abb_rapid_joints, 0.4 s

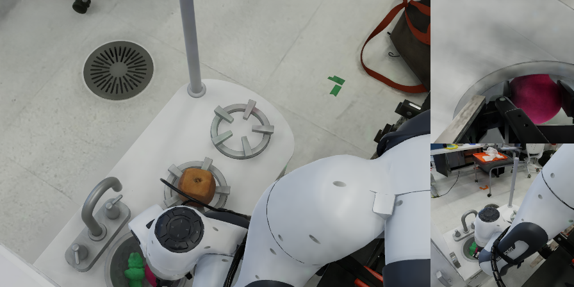R joints 23 99 1 -62 -2 169 -5, 579 258 -24, 13 7 -99, -50 87 -1, 53. Camera 363 382 1061, 25 -35 -90, -81 -59 0
MoveAbsJ [22.9,98.5,0.6,-61.9,-2.3,168.9,-5.2], vmax, fine, tool0;
g_MoveTo 53.4;

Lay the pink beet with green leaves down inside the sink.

MoveAbsJ [23.1,99.8,0.5,-60.7,-2.3,170.6,-4.9], vmax, fine, tool0;
g_MoveTo 13.1;
